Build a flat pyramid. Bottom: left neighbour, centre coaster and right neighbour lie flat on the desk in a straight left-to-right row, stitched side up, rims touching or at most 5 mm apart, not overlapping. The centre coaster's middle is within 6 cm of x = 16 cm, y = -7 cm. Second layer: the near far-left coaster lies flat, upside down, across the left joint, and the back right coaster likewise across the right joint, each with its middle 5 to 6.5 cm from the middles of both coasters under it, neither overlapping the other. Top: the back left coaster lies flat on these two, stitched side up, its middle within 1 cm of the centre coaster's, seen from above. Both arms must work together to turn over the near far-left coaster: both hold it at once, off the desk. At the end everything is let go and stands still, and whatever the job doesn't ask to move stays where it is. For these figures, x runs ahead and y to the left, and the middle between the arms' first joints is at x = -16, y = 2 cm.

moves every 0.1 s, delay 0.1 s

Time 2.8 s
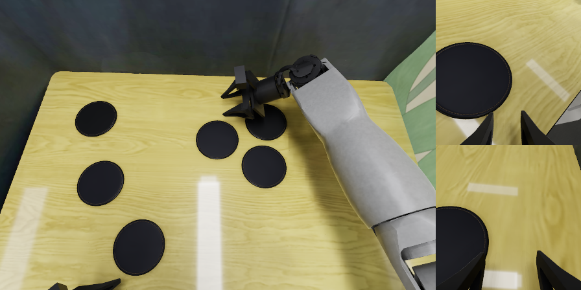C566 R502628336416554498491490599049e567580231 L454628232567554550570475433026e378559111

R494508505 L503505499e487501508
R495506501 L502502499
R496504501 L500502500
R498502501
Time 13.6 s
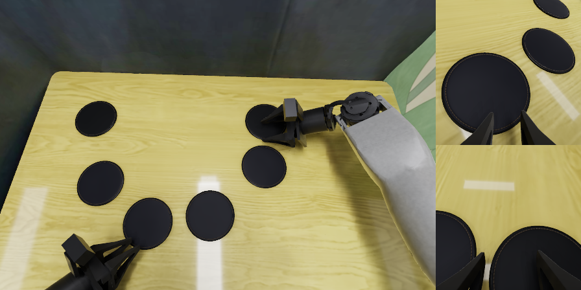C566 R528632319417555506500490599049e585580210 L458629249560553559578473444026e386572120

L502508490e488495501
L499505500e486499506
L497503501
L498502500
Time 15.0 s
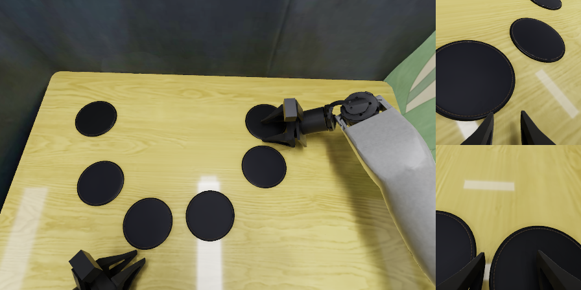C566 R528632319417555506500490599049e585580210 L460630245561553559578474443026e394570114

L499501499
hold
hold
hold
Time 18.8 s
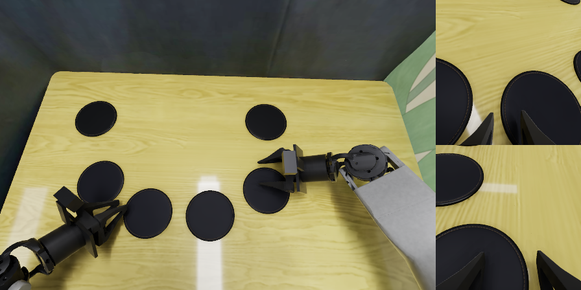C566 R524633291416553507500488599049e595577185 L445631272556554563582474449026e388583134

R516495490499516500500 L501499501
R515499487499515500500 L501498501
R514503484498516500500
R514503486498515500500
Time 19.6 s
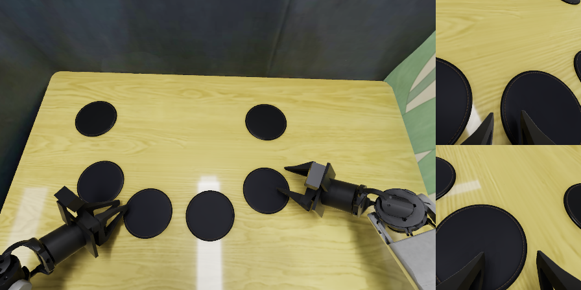C566 R538629286428555543544487589049e597571160 L445631272556554563582474449026e388583134

R514505481498520502500
R513503486499517501500
R519502483499523501500
R518505483498523501500
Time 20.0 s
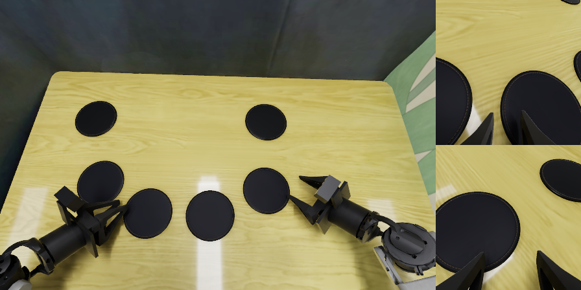C566 R544630282442555560565488575049e591571145 L445631272556554563582474449026e388583134

R518504485499522502500
R506507487498511502500
R502506493499505501500
R503502499
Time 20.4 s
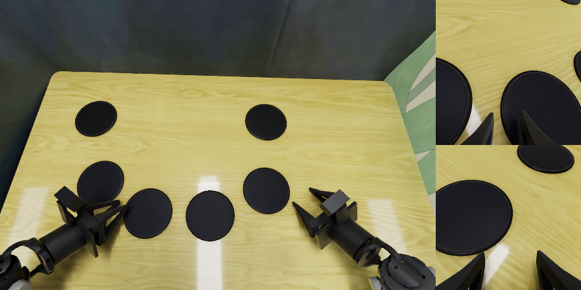C566 R548632277455555571580490559049e582571134 L445631272556554563582474449026e388583134

R504499502
R503499501
R503499501
R502499501
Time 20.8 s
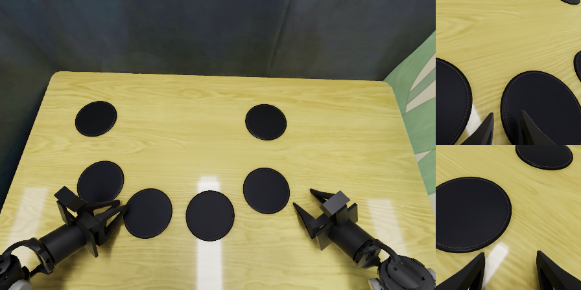C566 R549633276456555571581490558049e582571134 L445631272556554563582474449026e388583134

hold
hold
R497496504500495500500
R493493507500490500500
R484490518500479500500
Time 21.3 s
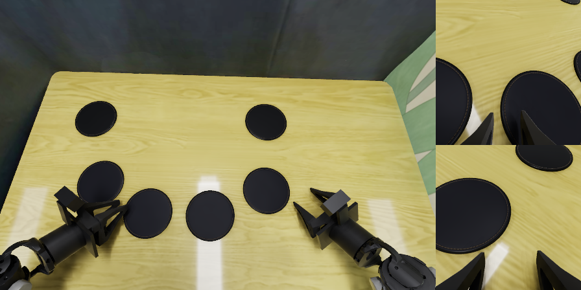C566 R548632277454555570579490560049e583571136 L445631272556554563582474449026e388583134

R480490523501476500500
R486492522501480499500
R489492522502483499500
R487497517500483500500
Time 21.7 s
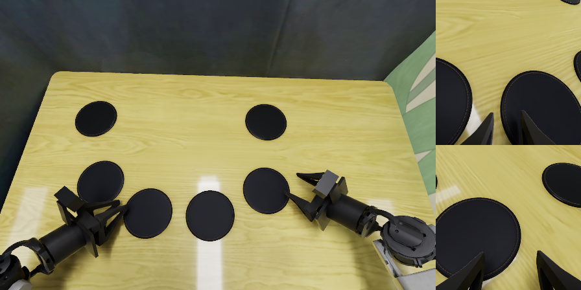C566 R542628285437554555560489579049e593571151 L445631272556554563582474449026e388583134

R483503515499481500500
R487498521501482499500
R489496523502483499500
R489496522502483499500
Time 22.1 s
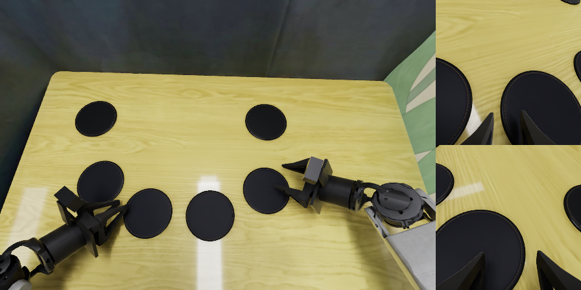C566 R535629289424554537538491592049e597573165 L445631272556554563582474449026e388583134

R492497516501488499500
R491498515501488499500
R489500513500485500500
R491501511500488499500
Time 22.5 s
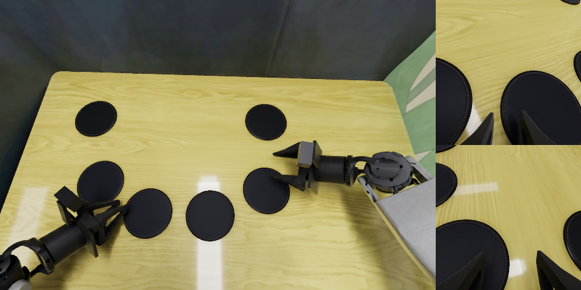C566 R531629294419554522519490598049e597575179 L445631272556554563582474449026e388583134

R492497518501489500500
R490498515501487500500
R486503516500485500500
R486500517501486500500
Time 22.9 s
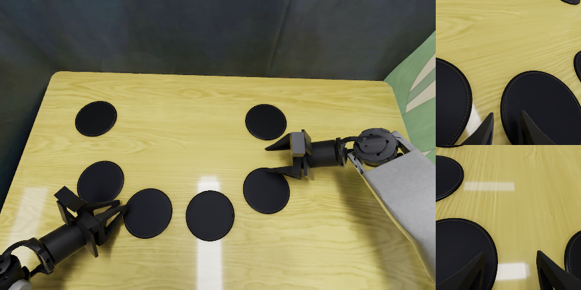C566 R528630299417555507502491600049e595576191 L445631272556554563582474449026e388583134

R488501516501489500500
R492505512501491500500
R495507505500495500500
R497507500
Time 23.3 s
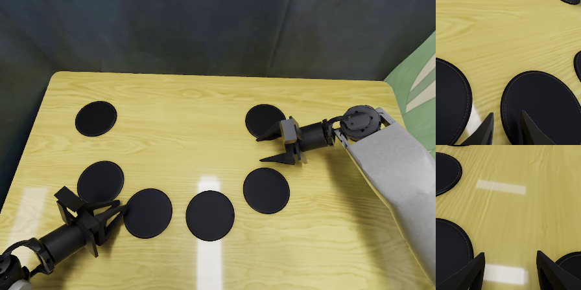C566 R524630305416554496488489599049e590578202 L445631272556554563582474449026e388583134

R499505497
R499503497
R499503497
R498503497
R498502497
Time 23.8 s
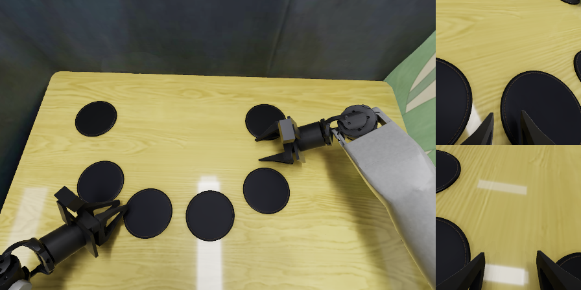C566 R524631305416554495487489599049e589579203 L445631272556554563582474449026e388583134

R499502498
hold
hold
R500502499 L500501497
R501503499 L499502495
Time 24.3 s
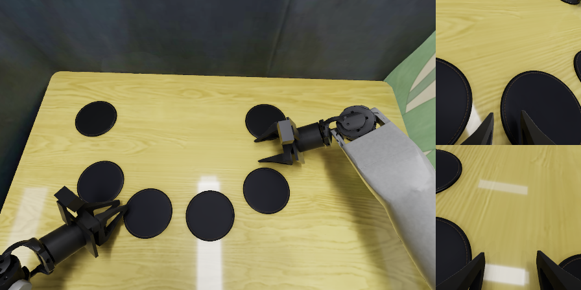C566 R524631304416554495487489599049e589579203 L445631272556554563582474449026e388583134

R501507499 L499505492
R502509498 L498508491
R502509498 L499509493
R501506498 L499509497
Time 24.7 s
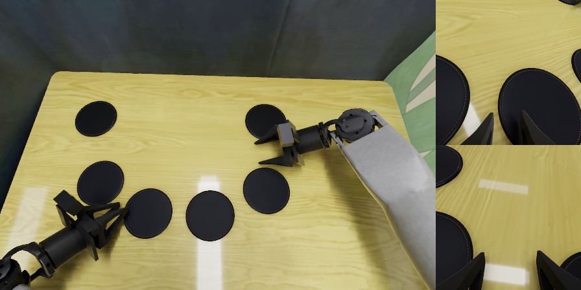C566 R524634304416554494486489598049e589579203 L445632270556553563582474449026e388582132

R501505496 L502506498
R501505493 L504504499
R502505488 L508502498
R501505483 L511502498
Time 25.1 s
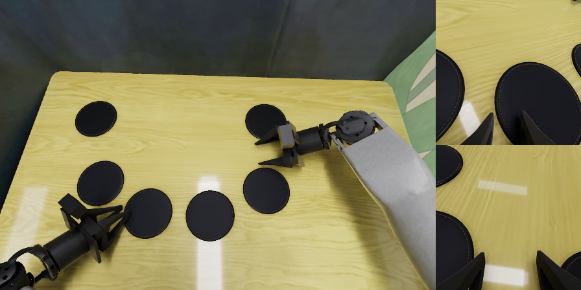C566 R524634304416554495487488598049e589579202 L446634269557554563582473449026e388582132

R501505479 L515501497
R503505478 L517502496
R504505478 L516502496
R504505479 L514502497
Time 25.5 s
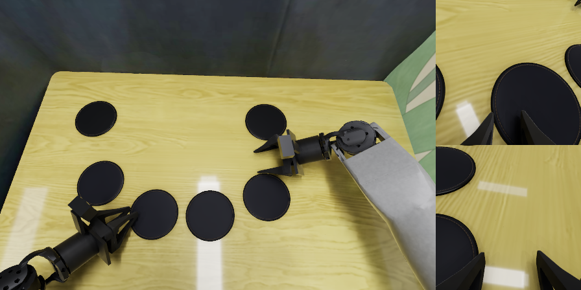C566 R523634297415553495487488598049e591579197 L452634268556553563582474449026e391582132

R504505480 L511502498
R504505482 L509502499
R503503485 L506501499
R503501488 L503501499
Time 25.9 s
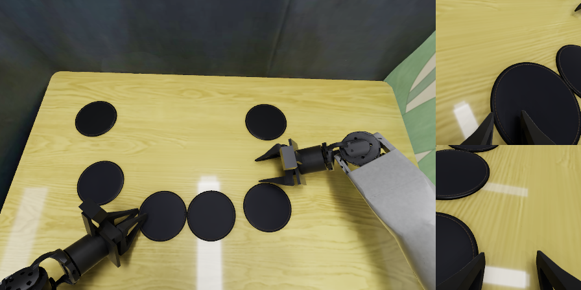C566 R524634292415553495487488598049e593577192 L456634267557553563582473449026e393583131

R505497492499503499500 L498495500500500501500
R508492495499507499500 L493490502500499502500
R513493493499513499500 L478486507501496505512
R513495494500513499500 L480489508501497504512
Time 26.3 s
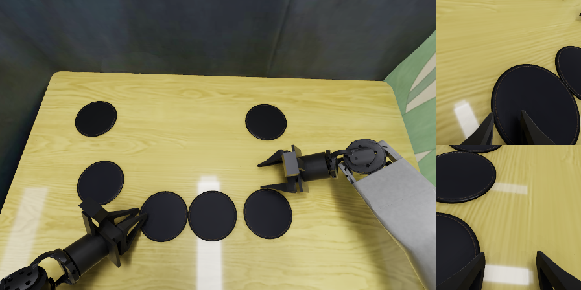C566 R525633289416554500493489599049e596576187 L455632268555554563583474450028e394583131

R514498491499515500500 L475491508501496505507
R511499492499513500500 L485494504501497503500
R512500489499515501500 L467497511501494506500
R514500491500516500500 L474498510501495505500
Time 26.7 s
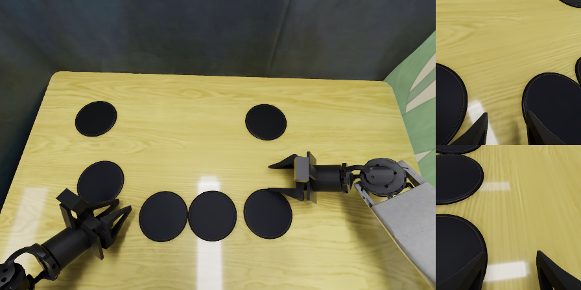C566 R530631287417554515511489599049e599573177 L447628271549556567586479453037e392582131

R515498491500519500500 L461498515502493508500
R514502487498518500500 L476499509501496505500
R513502485498519501500 L462498515502493507500
R513502488499517501500 L473499510501495505500
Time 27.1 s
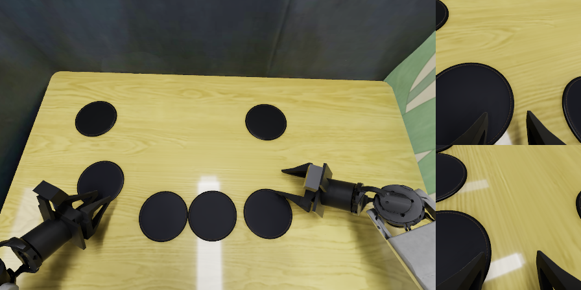C566 R537631285425555537537489592049e599570163 L434628276538558572591488461037e391582132

R513501487499519501500 L461499515502493507500
R512500489499517501500 L474499511501496505500
R516500486500522501500 L462499516502494507500
R522501485500529501500 L451501520502491510500
